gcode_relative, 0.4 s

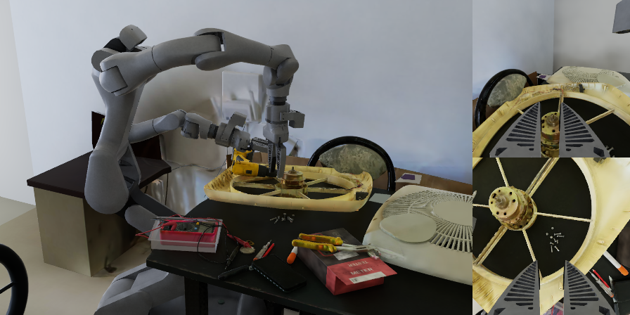R 502 -57 185, 0 0 -100, 50 -87 0, 47. L 502 122 197, 96 1 -26, 1 -100 0, 36. Camera 549 -1764 855, -10 93 -34, 99 11 0

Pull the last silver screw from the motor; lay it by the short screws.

M2
